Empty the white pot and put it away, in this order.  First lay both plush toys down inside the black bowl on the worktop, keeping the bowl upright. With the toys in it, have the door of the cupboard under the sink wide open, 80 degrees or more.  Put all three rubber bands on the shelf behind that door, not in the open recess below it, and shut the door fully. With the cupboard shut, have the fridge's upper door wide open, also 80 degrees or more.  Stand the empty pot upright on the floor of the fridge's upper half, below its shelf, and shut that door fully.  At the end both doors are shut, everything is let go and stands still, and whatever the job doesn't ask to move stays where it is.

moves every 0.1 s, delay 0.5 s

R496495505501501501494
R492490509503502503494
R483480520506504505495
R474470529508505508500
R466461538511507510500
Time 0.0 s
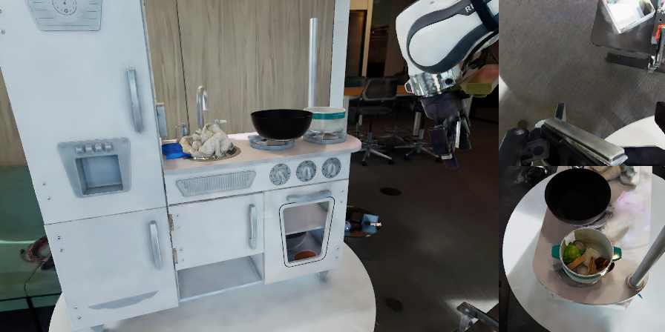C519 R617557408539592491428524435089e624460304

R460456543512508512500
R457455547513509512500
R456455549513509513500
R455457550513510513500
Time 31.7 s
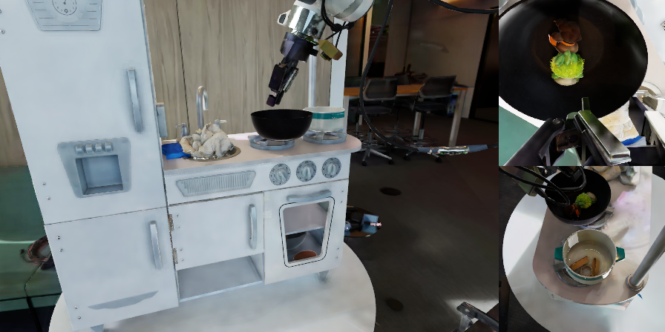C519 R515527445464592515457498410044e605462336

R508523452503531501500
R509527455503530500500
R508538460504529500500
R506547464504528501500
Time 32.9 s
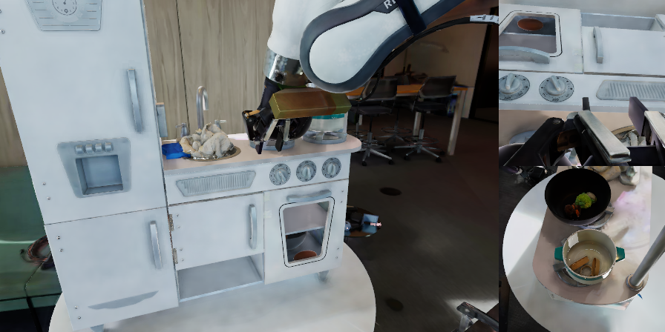C519 R509549408485589544406500467044e608459310

R491552501500502503500
R489546501500502503500
R490535502499502502500
R492527503499503502500
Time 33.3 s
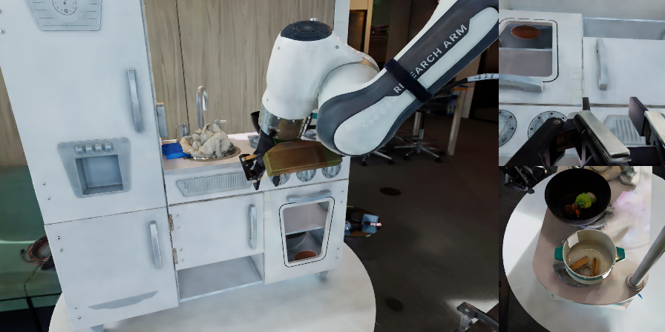C519 R507572408486586549405502470044e602460322

R496516504500503501500
R500508505501503500500
R503503504501503499500
R504500503501503499500
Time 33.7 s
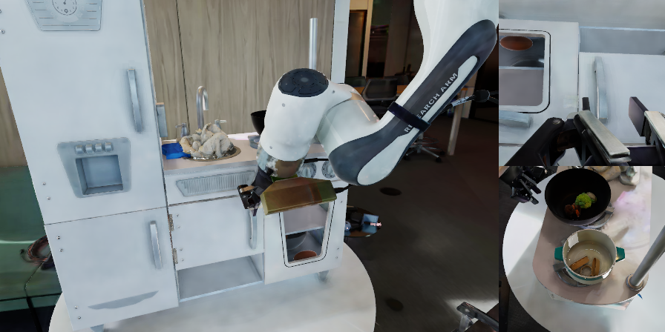C519 R505585408485585551405501469044e600463335

R505500503501503499500
R505500502501503499500
R505500502501503499500
R503500501
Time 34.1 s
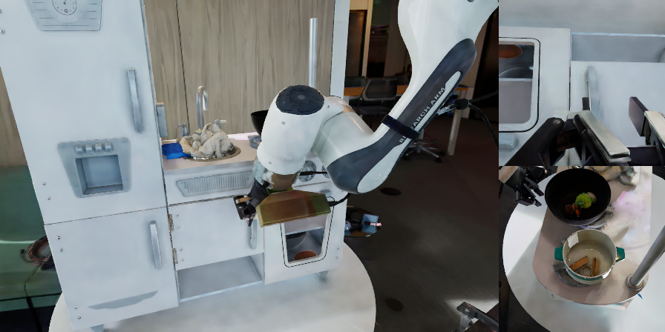C519 R503590408483585549405499469044e598465342

hold
hold
hold
hold
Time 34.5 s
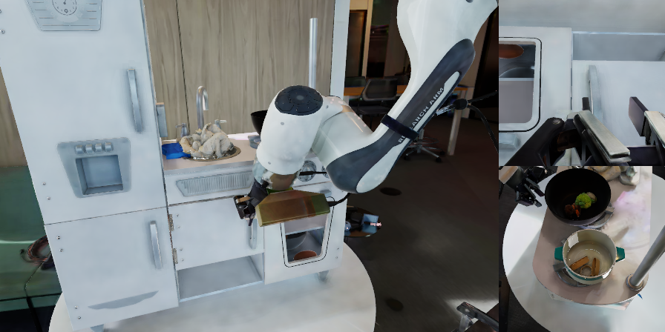C519 R503590409484585550404499470044e598465342

hold
R499504504498500499500
R498509509496500499500
R497517516493499498500
